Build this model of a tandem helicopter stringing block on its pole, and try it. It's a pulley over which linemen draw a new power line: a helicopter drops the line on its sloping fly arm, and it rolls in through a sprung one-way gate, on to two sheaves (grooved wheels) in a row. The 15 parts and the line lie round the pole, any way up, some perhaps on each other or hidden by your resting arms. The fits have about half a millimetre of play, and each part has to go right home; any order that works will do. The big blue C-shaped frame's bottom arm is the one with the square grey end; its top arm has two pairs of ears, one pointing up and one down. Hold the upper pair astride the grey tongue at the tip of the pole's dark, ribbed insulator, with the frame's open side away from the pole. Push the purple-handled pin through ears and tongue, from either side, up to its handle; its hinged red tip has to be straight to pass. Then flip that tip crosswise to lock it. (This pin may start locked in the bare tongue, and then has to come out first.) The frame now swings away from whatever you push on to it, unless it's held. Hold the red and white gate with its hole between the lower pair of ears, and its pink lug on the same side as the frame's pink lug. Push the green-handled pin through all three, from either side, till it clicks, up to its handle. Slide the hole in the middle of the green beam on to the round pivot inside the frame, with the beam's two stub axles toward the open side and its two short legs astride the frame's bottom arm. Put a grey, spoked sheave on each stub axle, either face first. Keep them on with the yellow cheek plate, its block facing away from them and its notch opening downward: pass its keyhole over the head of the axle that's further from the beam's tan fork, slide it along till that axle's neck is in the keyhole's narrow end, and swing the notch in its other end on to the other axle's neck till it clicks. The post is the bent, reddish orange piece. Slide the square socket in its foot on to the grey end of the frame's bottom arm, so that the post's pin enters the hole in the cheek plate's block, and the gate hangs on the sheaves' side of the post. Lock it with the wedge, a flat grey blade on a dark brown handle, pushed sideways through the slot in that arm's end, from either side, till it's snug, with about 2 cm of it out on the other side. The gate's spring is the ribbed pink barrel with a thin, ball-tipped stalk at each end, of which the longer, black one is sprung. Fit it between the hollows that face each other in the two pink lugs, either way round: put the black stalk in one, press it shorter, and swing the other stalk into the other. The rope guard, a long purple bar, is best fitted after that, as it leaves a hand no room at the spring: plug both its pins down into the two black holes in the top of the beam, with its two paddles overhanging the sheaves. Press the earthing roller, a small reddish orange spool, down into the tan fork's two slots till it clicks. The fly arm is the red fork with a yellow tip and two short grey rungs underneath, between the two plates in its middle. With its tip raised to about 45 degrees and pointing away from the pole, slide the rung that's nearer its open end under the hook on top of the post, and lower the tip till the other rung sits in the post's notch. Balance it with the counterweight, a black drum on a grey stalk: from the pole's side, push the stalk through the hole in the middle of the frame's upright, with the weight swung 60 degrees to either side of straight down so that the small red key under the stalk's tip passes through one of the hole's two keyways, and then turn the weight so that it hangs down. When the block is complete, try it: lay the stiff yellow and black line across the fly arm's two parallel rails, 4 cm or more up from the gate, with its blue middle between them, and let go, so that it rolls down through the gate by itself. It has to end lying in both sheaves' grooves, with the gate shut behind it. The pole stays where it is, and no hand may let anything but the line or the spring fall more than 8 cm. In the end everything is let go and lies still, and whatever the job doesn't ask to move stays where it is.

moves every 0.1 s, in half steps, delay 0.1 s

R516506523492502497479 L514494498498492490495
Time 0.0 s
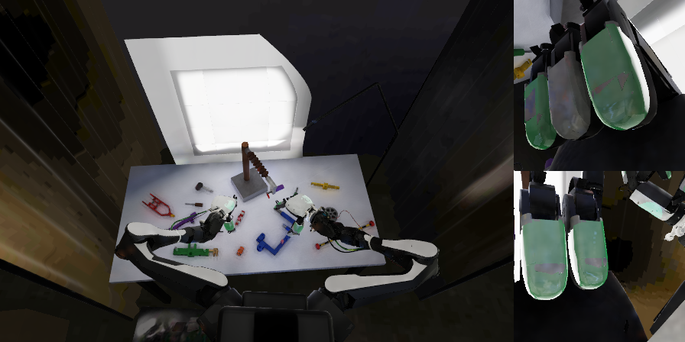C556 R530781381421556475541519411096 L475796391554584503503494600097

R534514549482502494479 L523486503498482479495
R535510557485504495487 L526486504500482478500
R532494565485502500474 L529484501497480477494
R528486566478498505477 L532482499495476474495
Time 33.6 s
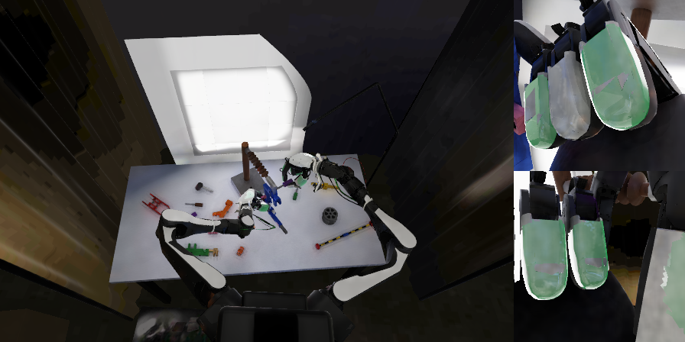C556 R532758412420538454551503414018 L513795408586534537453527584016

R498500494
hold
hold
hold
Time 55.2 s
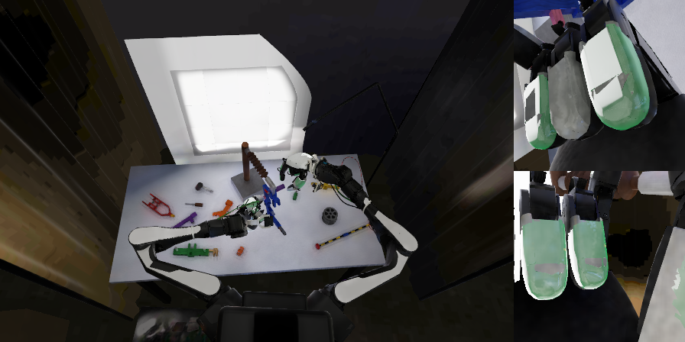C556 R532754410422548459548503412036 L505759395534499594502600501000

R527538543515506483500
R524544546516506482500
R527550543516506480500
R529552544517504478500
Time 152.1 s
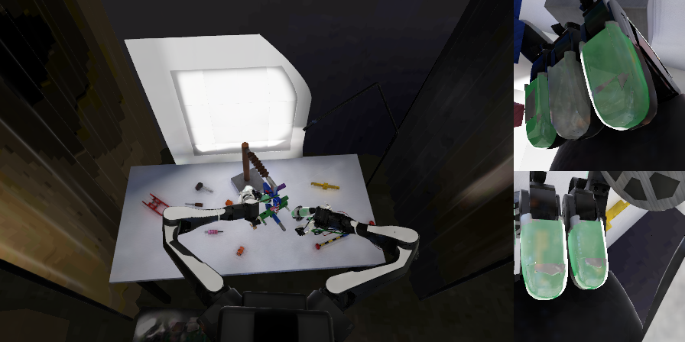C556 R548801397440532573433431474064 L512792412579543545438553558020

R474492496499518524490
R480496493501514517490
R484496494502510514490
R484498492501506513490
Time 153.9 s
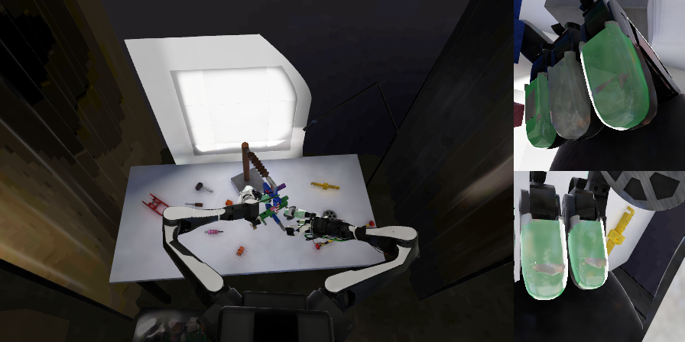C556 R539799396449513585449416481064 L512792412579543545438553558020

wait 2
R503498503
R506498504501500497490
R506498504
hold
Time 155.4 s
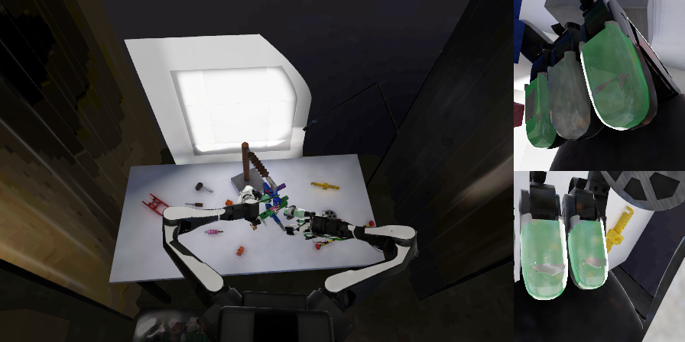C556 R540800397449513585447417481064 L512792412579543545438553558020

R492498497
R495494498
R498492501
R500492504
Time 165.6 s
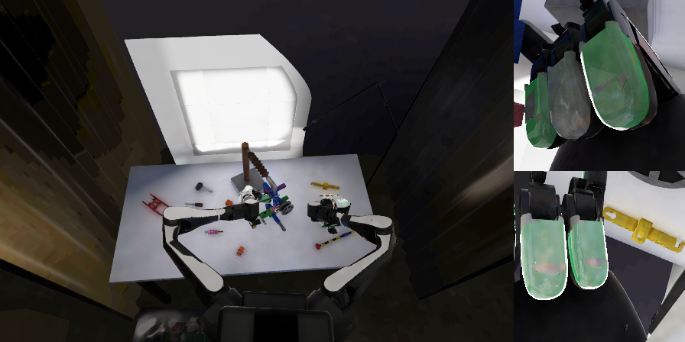C556 R589819402478594528420499440085 L512792412579542545438553558020

R491516504500498500488
R496502502500500500488
R500498500500500500485
R500498500500500500490
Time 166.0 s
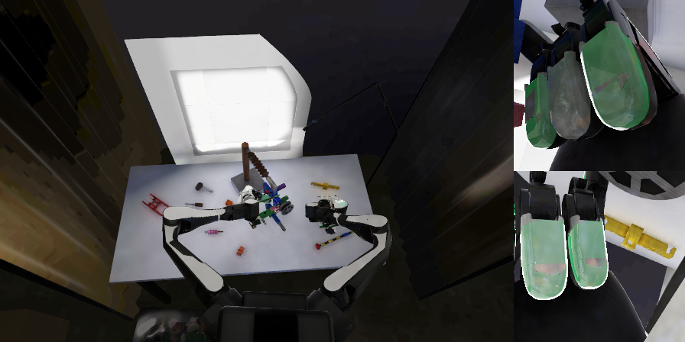C556 R587822403478594527421499439074 L512792412579542545438553558020

R502498499500502500482
R503498501500502500485
R503498501500500500491
R502498499500500500491
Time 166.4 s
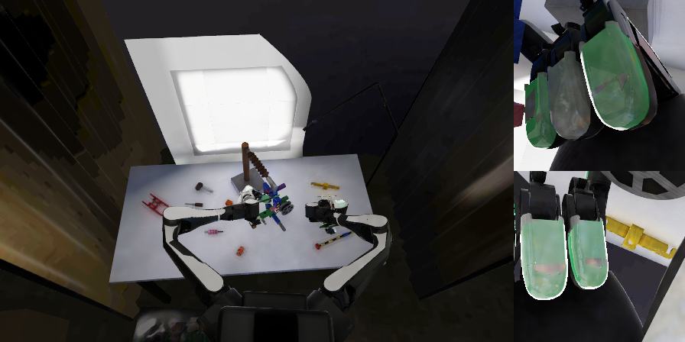C556 R588822403478594527421499439064 L512792412579542545438553558020

R500500500500500500491
R501500502
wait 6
R499484498
R499470498
R501460502
R503456503
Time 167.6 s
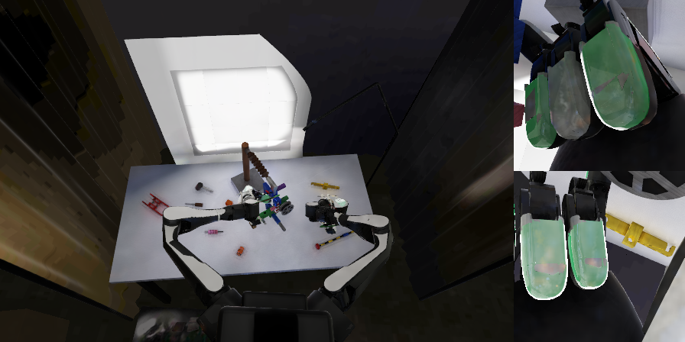C556 R587819402478594526421499438064 L512792412579542545438553558020

R503470503
R503484503
R503494501
hold
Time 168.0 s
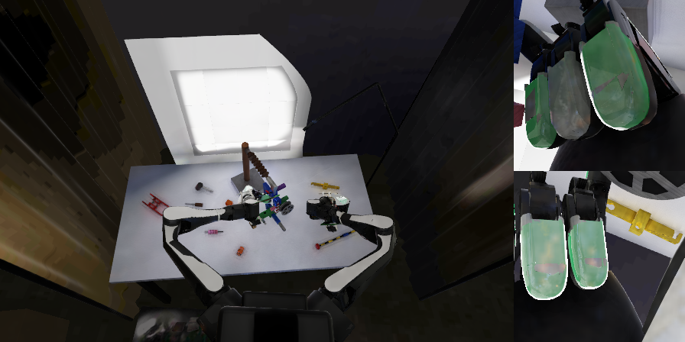C556 R588815403478594527421499439064 L512792412579542545438553558020

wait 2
R506480498
R512460497497500497490
R527458493489488494490
R538468493484476492490
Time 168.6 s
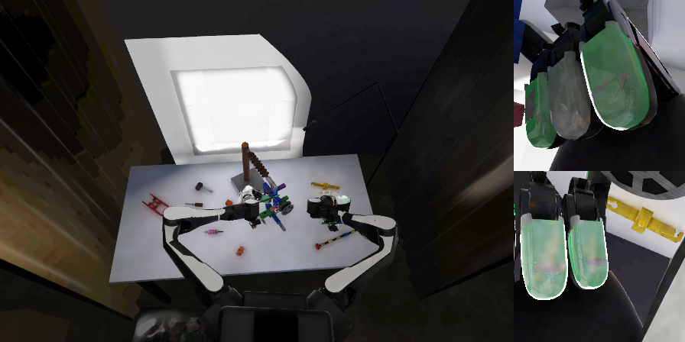C556 R589811401479595522423498437064 L512792412579542545438553558020

R547476489483472490490
R553480486482472488490
R554482484481472486490
R553482486481470486490
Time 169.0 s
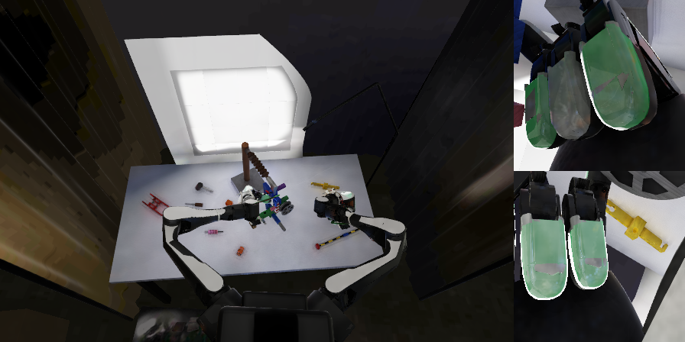C556 R596806399485599504437494423064 L512792412579542545438553558020

R549480488482470488490
R547480489484470487490
R546480491486470487490
R546480491485468485490
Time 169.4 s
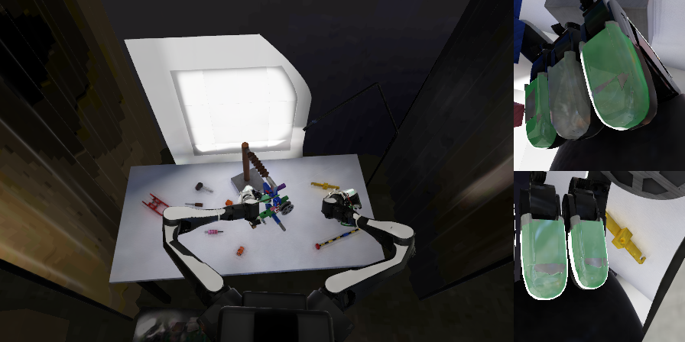C556 R604803397495599489455488412064 L512792412579542545438553558020

R543480495485468485490
R542478496485468485490
R537478500487468486490
R533480501487468486490
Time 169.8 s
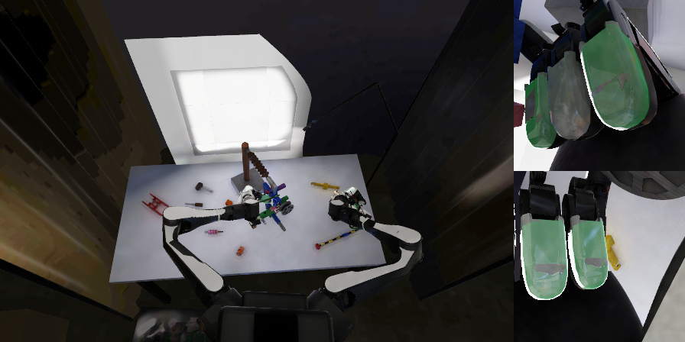C556 R612799396510597478475481405064 L512792412579542545438553558020

R531480502487466486490
R528480504489466485490
R524480505489466485490
R522480506491466484490
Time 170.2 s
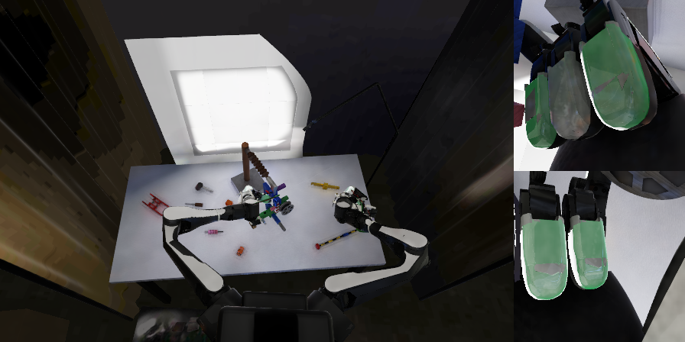C556 R616795397527593474497474404064 L512792412579542545438553558020

R516482508492466486490
R514482507491466484490
R510482509492466486490
R507482510494464485490
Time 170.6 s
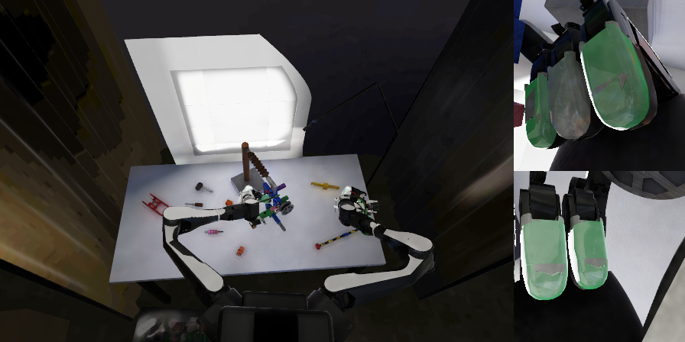C556 R618792399543587477517467407064 L512792412579542545438553558020

R503482512494464485490
R500484511494464485490
R496486510496466486490
R492486512496464486490
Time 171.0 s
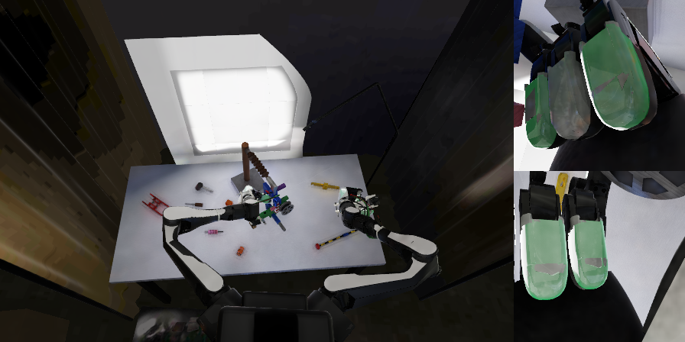C556 R618788403557581487536461416064 L512792412579542545438553558020

R488486512496462486490
R483486511497464488490
R479486511496464486490
R474488511497464488490
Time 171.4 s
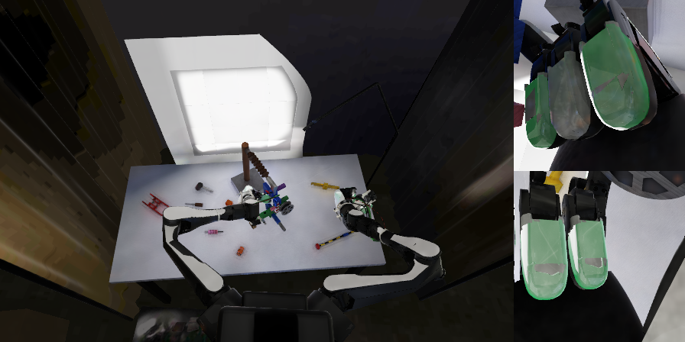C556 R614785406567574502553454429064 L512792412579542545438553558020

R467490510501462491490
R464490508501462491490
R463490505500462489490
R460490504501462491490
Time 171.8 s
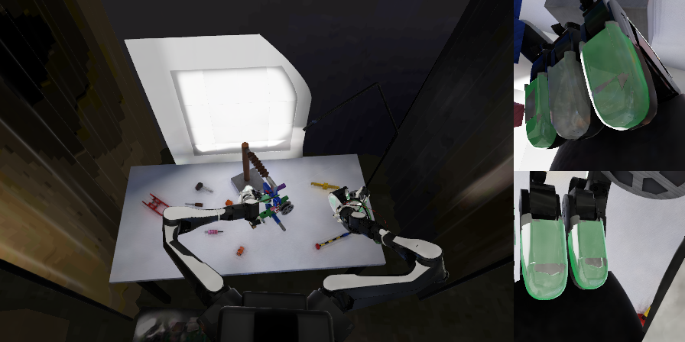C556 R607783409570568521566450445064 L512792412579542545438553558020

R453490502503462492490
R450492499503460492490
R446492497503460492490
R443494494504460494490
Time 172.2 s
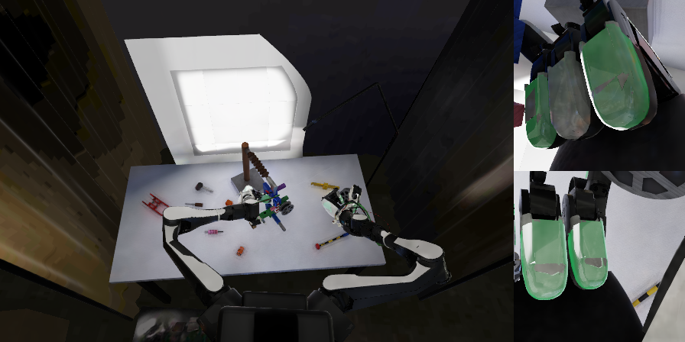C556 R597780410565563542576446463064 L512792412579542545438553558020

R440494491505462496490
R439496489505462496490
R435496484506460498490
R433496480506460500490
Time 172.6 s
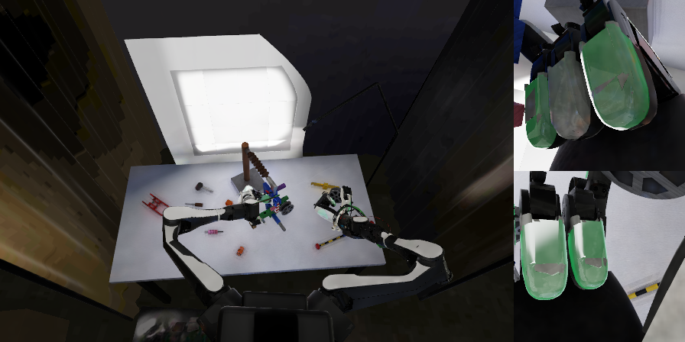C556 R585778409554558562581444482064 L512792412579542545438553558020

R432498477505462502490
R431502475505464502490
R453504481503476501490
R451504477502476504490
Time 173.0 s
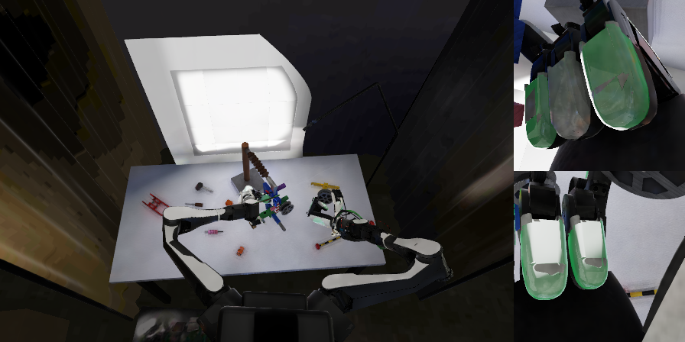C556 R573777405537553576583444499064 L512792412579542545438553558020

R439498474506468504490
R451502477503476503490
R450504473502476506490
R439500469507468506490
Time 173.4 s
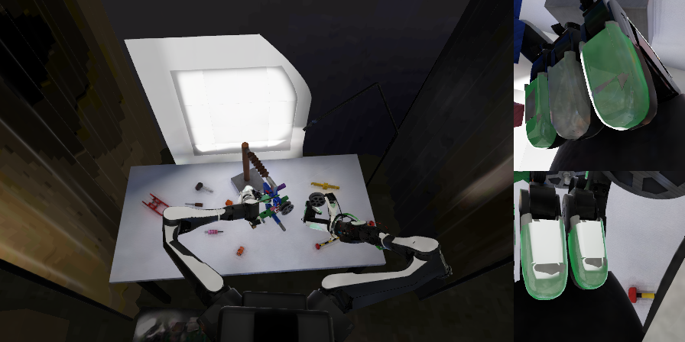C556 R564776401522550583583445511064 L512792412579542545438553558020

R450504473503474507490
R449508472503476507490
R440506467506472508490
R451508471503476507490
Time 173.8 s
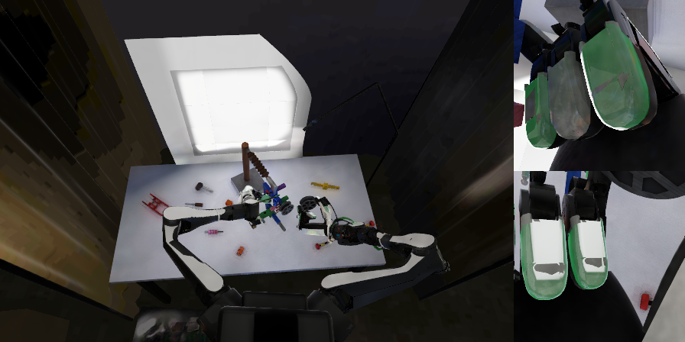C556 R553775396504546589582447523064 L512792412579542545438553558020

R448514470501476508490
R442516466504474509490
R441516464503476512490
R438528465500478511490
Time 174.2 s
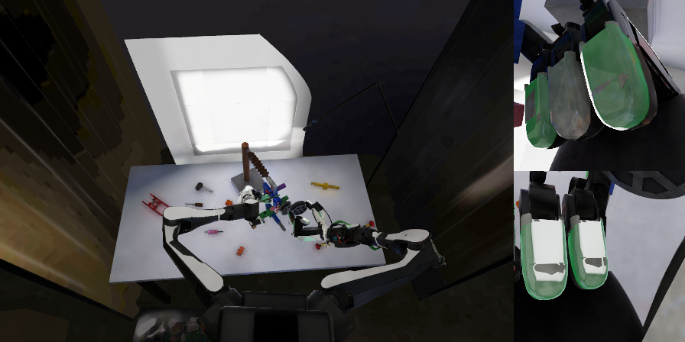C556 R543776390487541590579450534064 L512792412579542545438553558020

R436538466500478511490
R429544465498478512490
R447534472495486509490
R449538476494488507490
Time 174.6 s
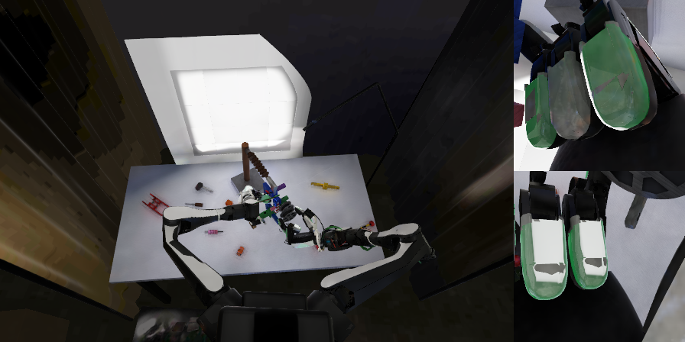C556 R533781385474538589577453543064 L512792412579542545438553558020

R446546479497490503490
R441554479497490503490
R450542480495492504490
R458538483494494502490
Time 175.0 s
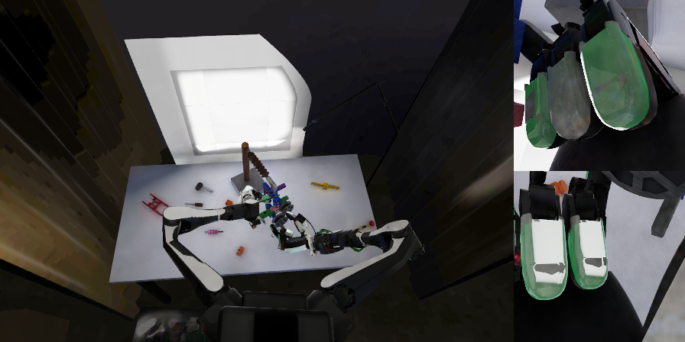C556 R525788382468538587575454547064 L512792412579542545438553558020

R461534486494496502490
R467532490
R471528488496496500490
R476522490
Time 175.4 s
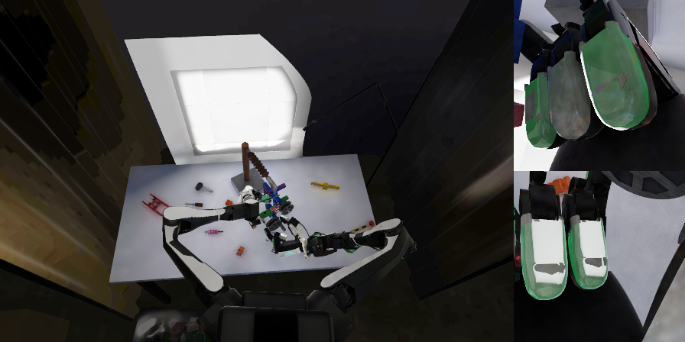C556 R519794381467540585575456550064 L512792412579542545438553558020

R480516493
R482514494
R485514495
R485516495
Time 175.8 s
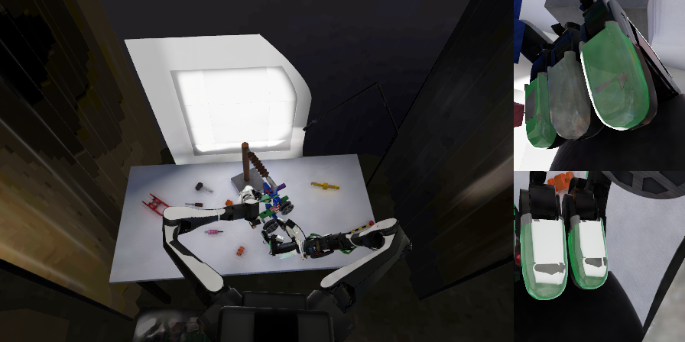C556 R516797380466541585574456551064 L512792412579542545438553558020

R487516495
R490510496
R494506496
R497504497
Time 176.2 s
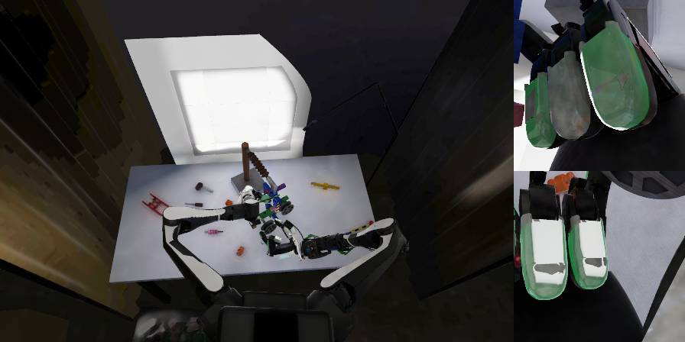C556 R514798379466541585574456551064 L512792412579542545438553558020

hold
hold
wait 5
R495496504494500502490
R492494508492502506490
